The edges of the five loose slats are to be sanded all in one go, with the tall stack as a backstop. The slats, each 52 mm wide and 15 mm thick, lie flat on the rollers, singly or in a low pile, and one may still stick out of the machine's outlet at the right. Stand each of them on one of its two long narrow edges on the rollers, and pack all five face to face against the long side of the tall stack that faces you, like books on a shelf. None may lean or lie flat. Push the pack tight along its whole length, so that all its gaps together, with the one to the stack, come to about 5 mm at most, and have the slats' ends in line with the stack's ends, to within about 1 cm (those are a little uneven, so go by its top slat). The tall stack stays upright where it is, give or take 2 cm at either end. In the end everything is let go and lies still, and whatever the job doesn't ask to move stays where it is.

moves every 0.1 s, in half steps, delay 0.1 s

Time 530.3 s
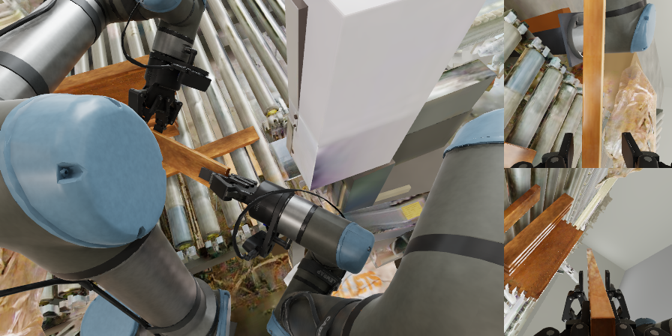C560 R461625323414501551471417453016 L427625343459558430470419450048

L501500502498500501462
L499500503500500500477
L501500502500500500485
L501500502500500500485
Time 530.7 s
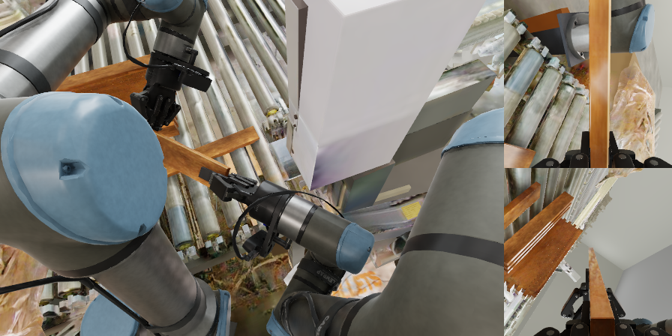C560 R461625323414500551471418451016 L427625343459557429471418451016

L501500502500500500485
hold
R500500500500500500540
R500500500500500500540
R500500500500500500540
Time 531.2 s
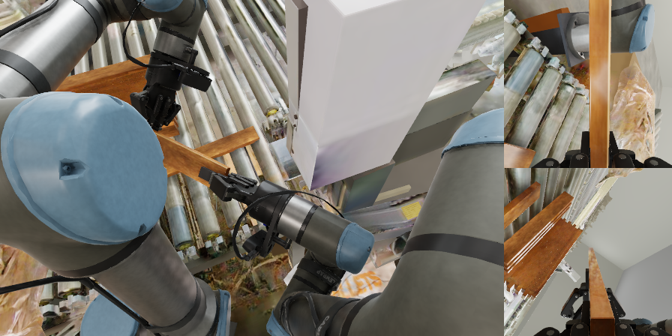C560 R461625323414500551471418451021 L427625343459558429471418450016

R500500500500500500540
R500500500500500500531
R500500500500500500518
R500500500500500500506
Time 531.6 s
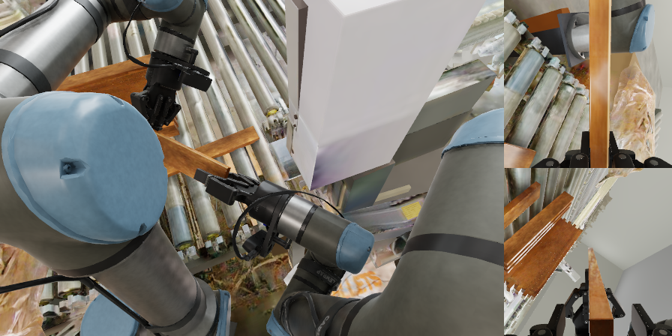C560 R461625323414500551471418451066 L427625343459558429471418451016

hold
hold
L485478527514498493490
L473456555529494485490
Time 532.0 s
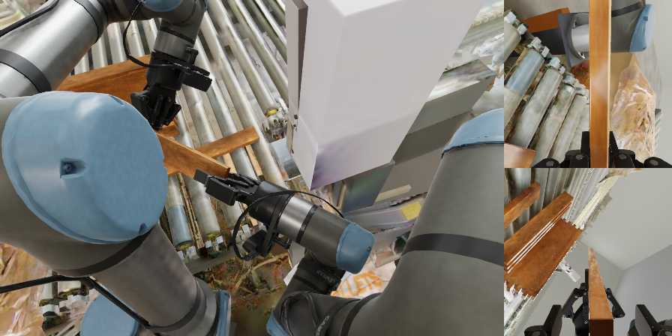C560 R461625323414500551471418451070 L427625344459558430470419450016

L448434575541490479490
L435428574541488479490
L451452546527492486490
L478478520510496493490
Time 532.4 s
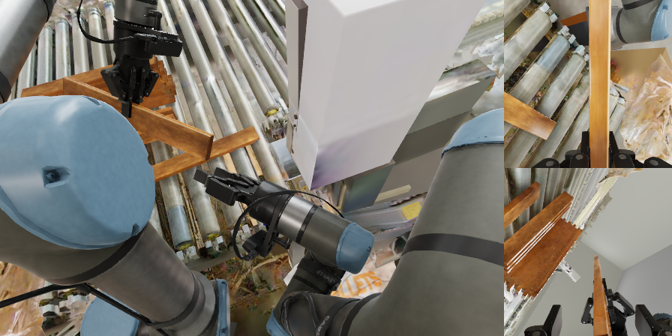C560 R461625323414500551471418451070 L418614356470576443466435432016

hold
hold
hold
L498504501502498499490
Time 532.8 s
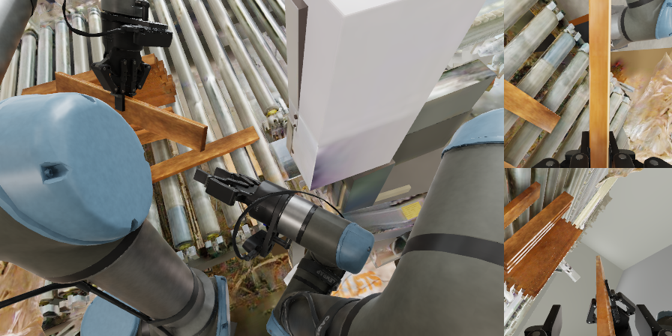C560 R461625323414500551471418451070 L417613357472578444465437430016

L491520508506494498490
L479542519510488498490
L466564528515482497490
L456582535519478496490
L447600539523472494490
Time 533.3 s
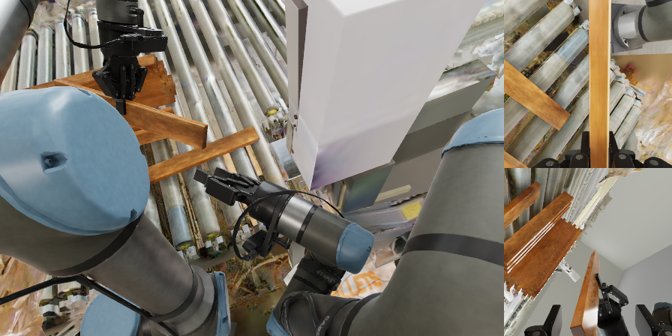C560 R461625323414500551471418451070 L413621361478582447470443424016

L436610542527470493490
L426614541530466494490
L420618536533466494490
L417616531534464496490
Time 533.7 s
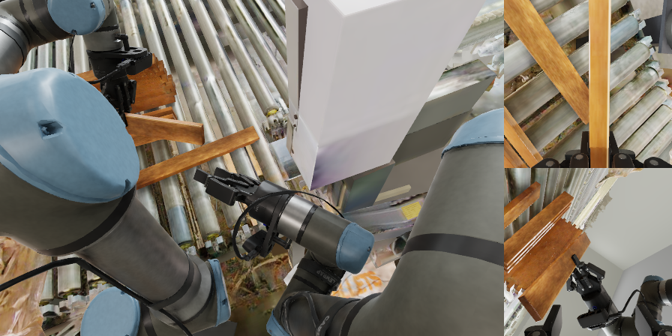C560 R461625323414500551471418451070 L401640369490591460484458411016

L414612523534464496490
L415600518532466497490
L416592509530468498490
L423582505530470501490
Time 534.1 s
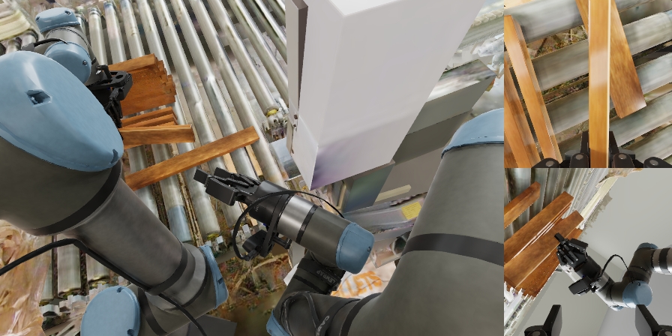C560 R461625323414500551471418451070 L386660373499598478503478402016

L430570497527474501490
L441558495523478501490
L451544493520482501490
L464532493516486501490
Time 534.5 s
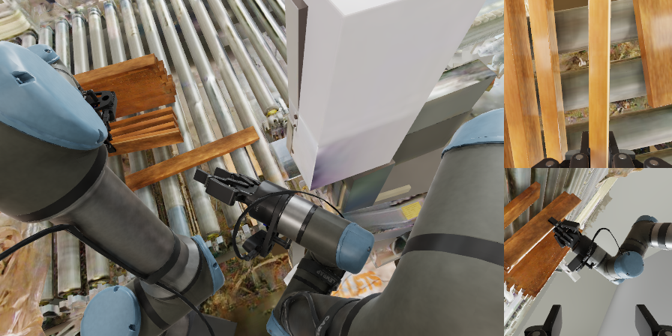C560 R461625323414500551471418451070 L374672373501600495519495402016

L478520493510490500490
L491506497
hold
hold
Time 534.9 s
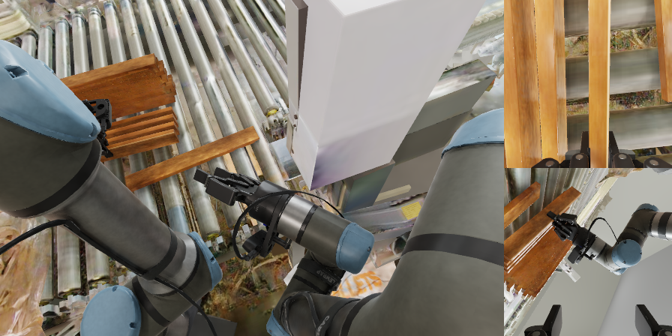C560 R461625323414500551471418451070 L370675372500600500524500403016

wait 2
L499504503
L497506507
L498510511
L498510511
L498512511
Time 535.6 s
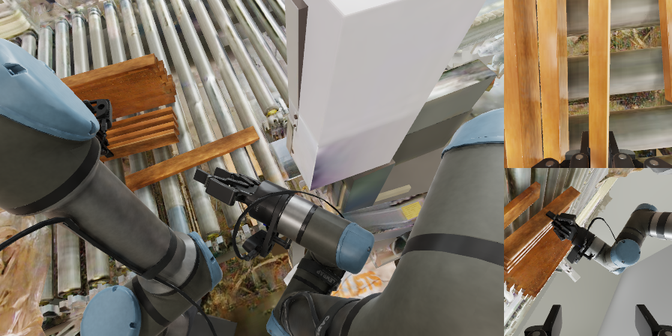C560 R461625323414500551471418451070 L370676373500600500524500403016

L498510511
L498510508
L499508506
L498506501
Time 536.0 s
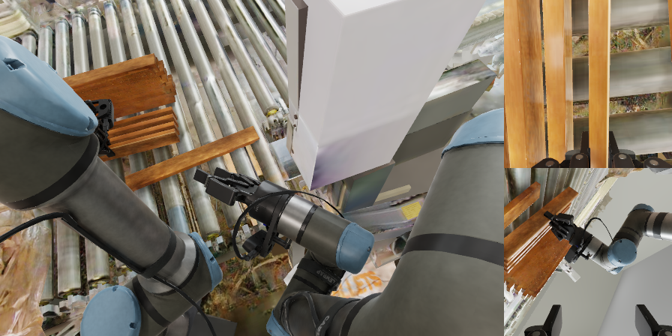C560 R461625323414500551471418451070 L369678374500600500524500403016

hold
L500502500500502500514
L501502502500502500509
L500502500500502500509
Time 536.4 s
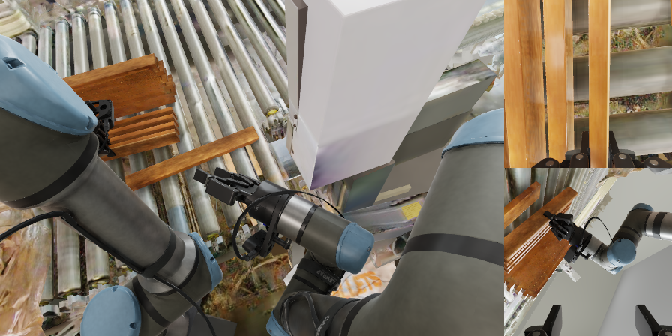C560 R461625323414500551471418451070 L369678374500600500524500403020

hold
L500468500
L500434500
L513404484500496500500
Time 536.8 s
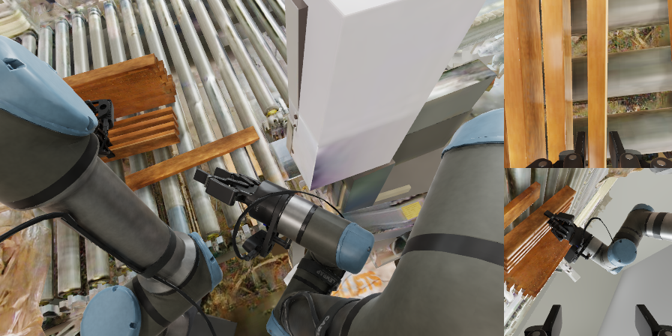C560 R461625323414500551471418451070 L369675374500600500524500403025

L523402467500492500500
L538410447500488500540
L545420435500488500540
L552428428500488500540
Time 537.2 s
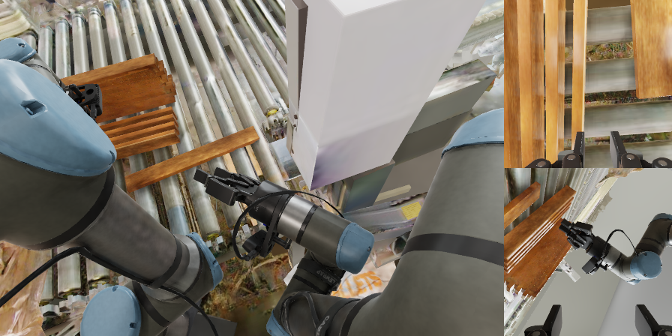C560 R461625323414500551471418451070 L374659368501600500528500404033

L552430425500488500540
L552434425498488501536
L553436422498488501524
L534460450500494500512
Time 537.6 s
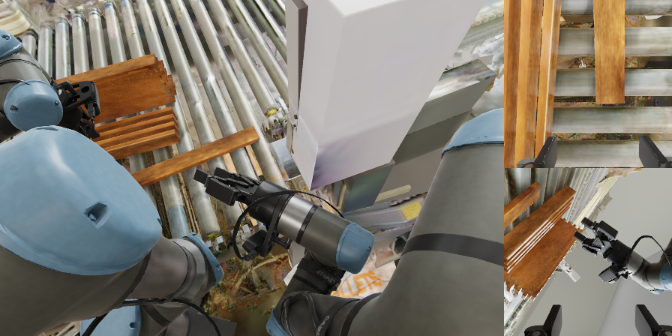C560 R461625323414500551471418451070 L382647356500600500535500406076

L516482477
hold
hold
hold
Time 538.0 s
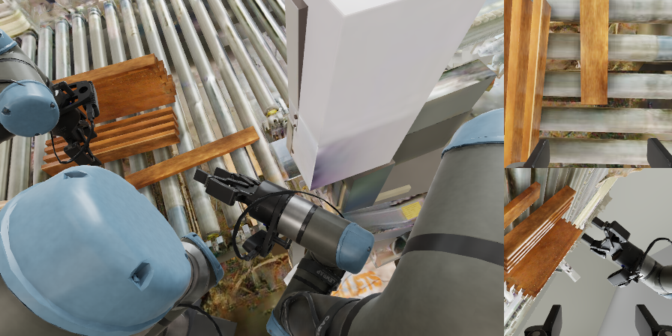C560 R461625323414500551471418451070 L386642350500600500537500407088

L510512510
L536542534
L578584563
L621624577
L656646574
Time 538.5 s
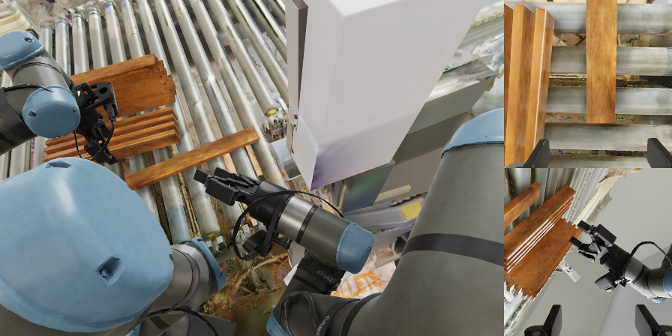C560 R461625323414500551471418451070 L395652357500600501537501407088

L676652553
L674640530498502501500
L648616507
L598576498
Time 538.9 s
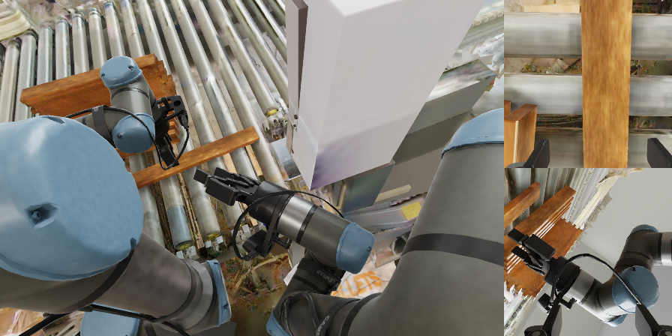C560 R461625323414500551471418451070 L425677366500600500536500407088

L545536495
L512510499
hold
hold
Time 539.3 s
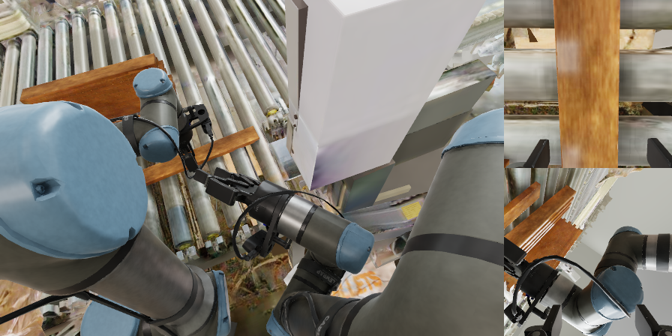C560 R461625323414500551471418451070 L434684366500600500536500407088

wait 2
R500500500489500505500 L499500503500500500460
R500500500479500512500 L498500504500500500460
R500500500471500518500 L497498507500500500460
R500502500471500518500 L497500507500500500460
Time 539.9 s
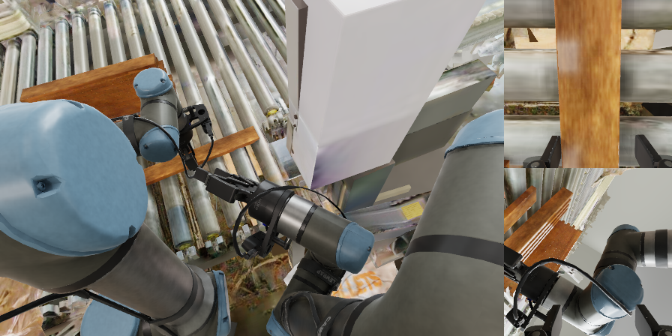C560 R461625323414500551475413457070 L434684366500600500536500407062

R500502500471500518500 L497500507500500500460
R500504500471500515500 L496500505500500500460
R500502500471500515500 L496500505500500500460
R500502500476500514500 L498500504500500500460
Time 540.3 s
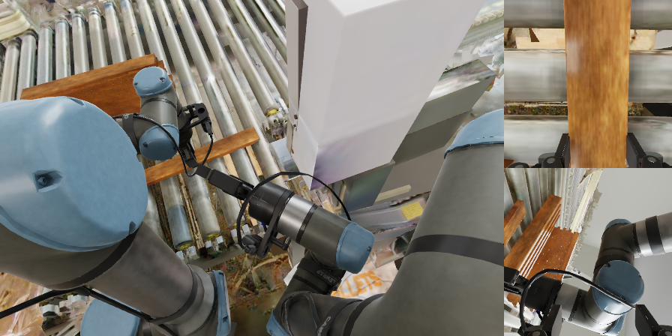C560 R461625323414500551484405474070 L433684367500600500536500407052

R502500499447500532500
R502502499418500550500
R500502500392500562500
R500502500393500564500
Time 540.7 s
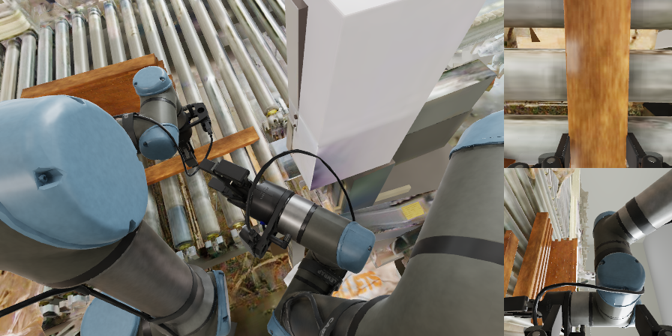C560 R461625323414500551506401511070 L433684367500600500536500407052

R500500500431500541500
R500500500469500519500
hold
hold
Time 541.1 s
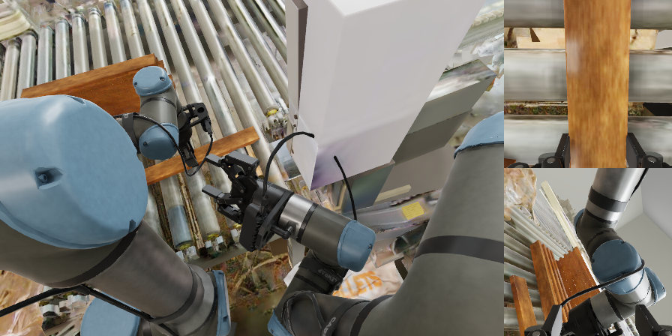C560 R461625323414500551528416547070 L433684368500600500536500407052

L500474500
L500448500
L499422498493512500490
L499418498484526501490
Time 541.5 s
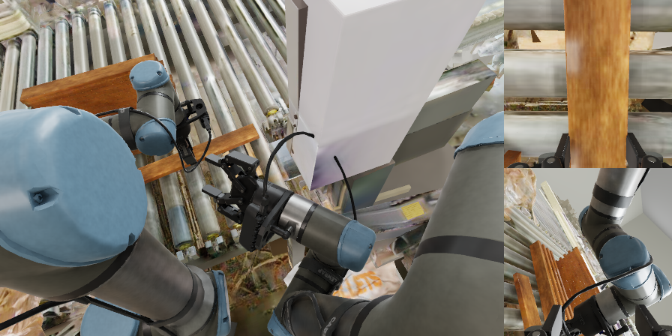C560 R461625323414500551528416547070 L433679367500600499536499407052

L498416494477536502490
L499418491477536502490
L497418485478534503490
L495418486478534503490
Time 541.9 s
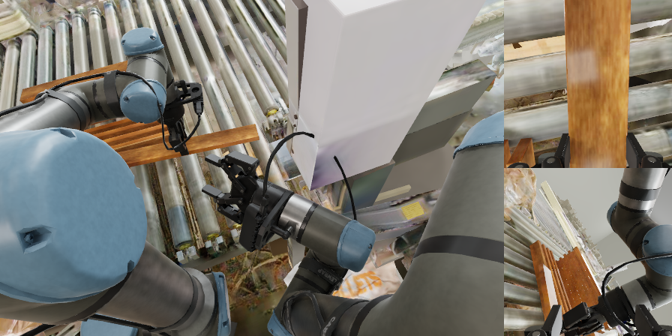C560 R461625323414500551528416547070 L433665366498599486517486402052

L495418482478536503490
L495420482477536502490
L495422475477536502490
L495420475477534502490
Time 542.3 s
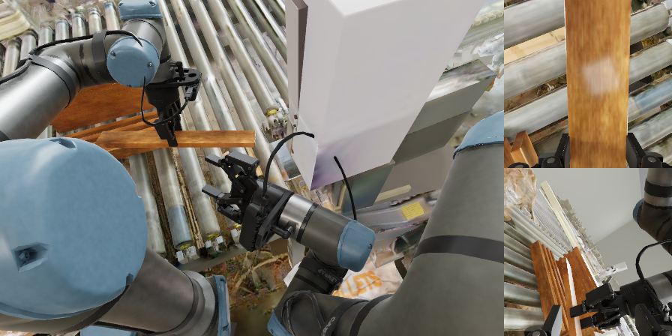C560 R461625323414500551528416547070 L432650363492596473495472404052

L494424470477534502490
L492422471477534502490
L488430448477536502490
L482434425477536502490
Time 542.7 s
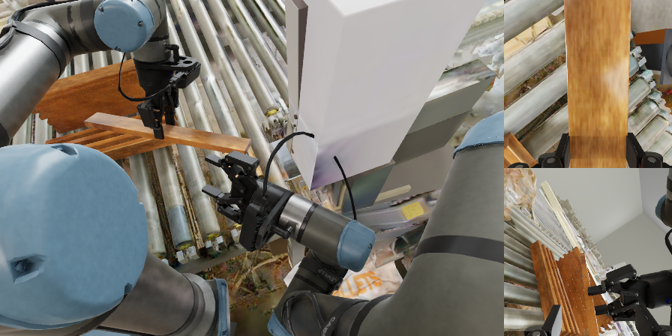C560 R461625323414500551528416547070 L430636357484591461476458412052

L481444416477536502490
L481448423477534502490
L489470456487522502490
L495484479496510501490
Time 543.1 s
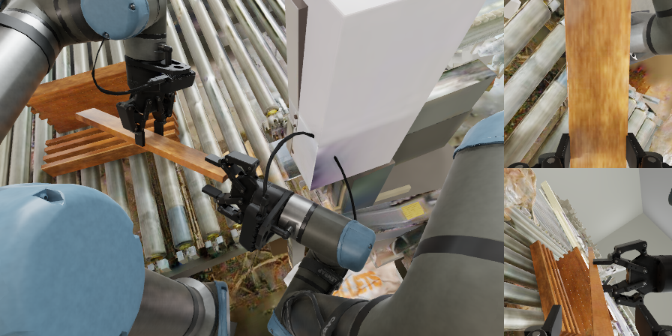C560 R461625323414500551528416547070 L427628345475585454460447425052

L500500500
L501500497
hold
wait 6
R500500500500500500460
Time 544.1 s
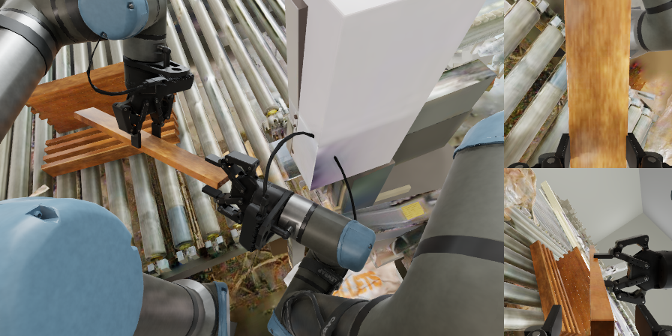C560 R461625323414500551528416547070 L427626343472584453457446428052

R500500500500500500460
R500500500500500500460
R500500500500500500460
R500500500500500500462
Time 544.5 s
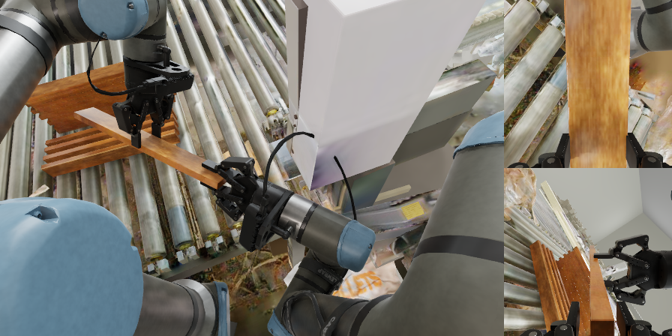C560 R461625323414500551528416547034 L427626343472584453457446428052

R500500500500500500470
R500500500500500500483
R500500500500500500483
R500500500500500500483 L500500500500500500529
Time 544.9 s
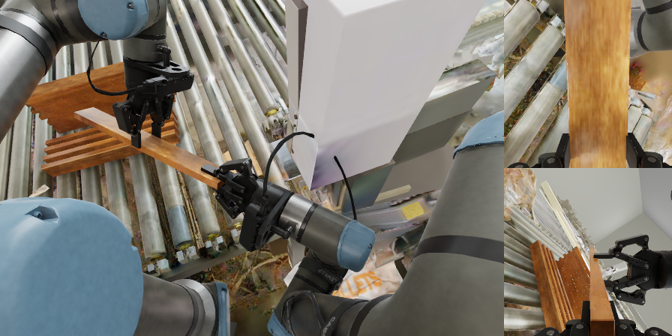C560 R461625323414500551528416547016 L427626343472584453457446428052

L500500500500500500529
R500500500539500475490 L501498502488500508529
R500500500579500453490 L501496502474500515521
R500500500607500436490 L501496504466500521509
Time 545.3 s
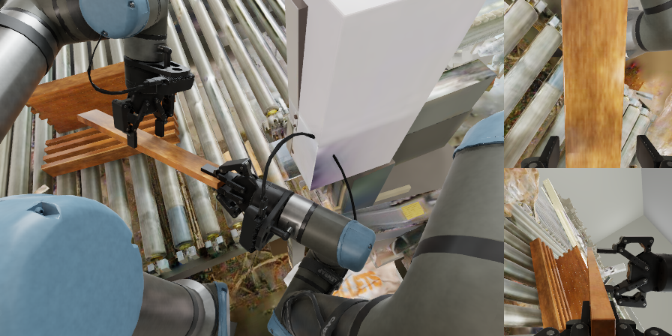C560 R461625323414500551521409536016 L427626343471582450458442430077

R502498499606498439490 L501496504466500521500
R499500498569500459490 L501498504477500513500
R499500498568500461490 L502498503477500513460
R499498498572500457490 L502500503476500514460
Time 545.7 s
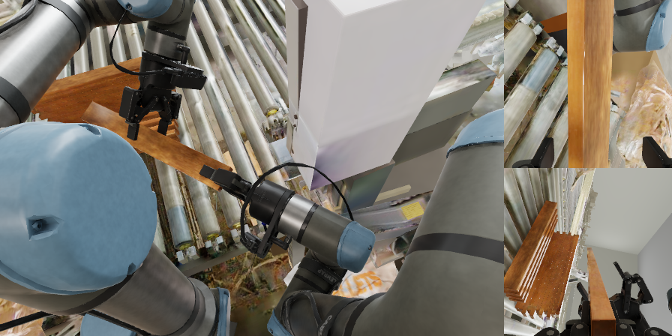C560 R461625323414500551488403480016 L427625343462567436465426442081

R502500499571498458490 L502500503479500515460
R500498500535498481490 L499500503488500508460
R500498500505500497490 L498500501498500501460
L499500503498500501462
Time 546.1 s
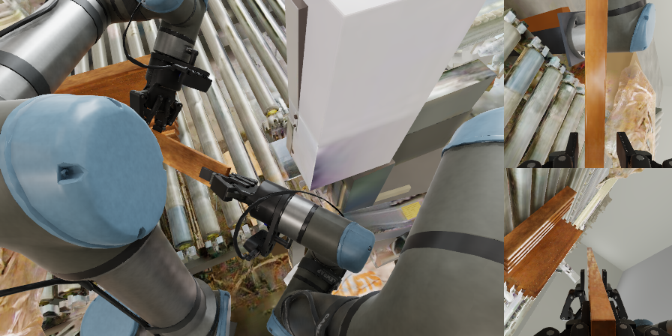C560 R461625323414500551471418451016 L427625343458558430470418450031

L501502502500500500477
L501500502500500500485
L501500502500500500485
L500500500500500500485
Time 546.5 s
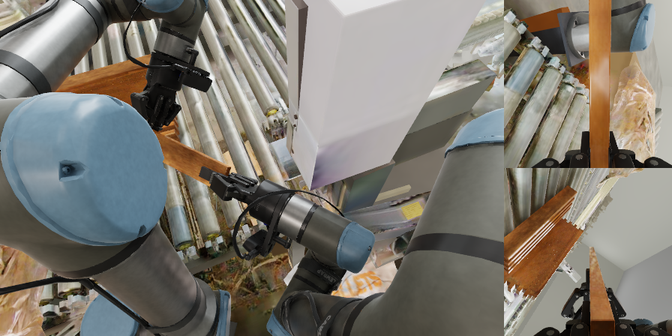C560 R461625323414500551470418451016 L427625343458558430471418450016

hold
R499500498500500500540
R499500498501500502540
R499500498501500502540
R500502500500500500540
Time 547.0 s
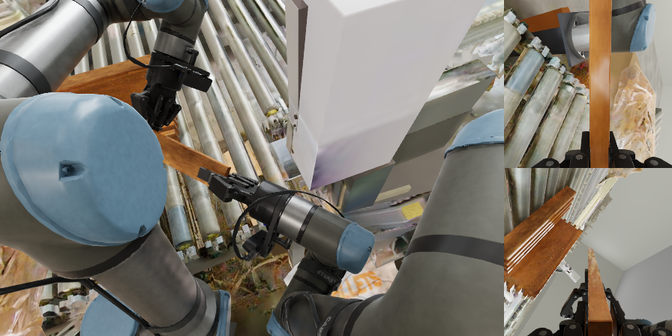C560 R461625323414500551471418451032 L427625343458558430470418450016

R499502503500500500531
R499502503500500500518
R501500502500500500505
hold
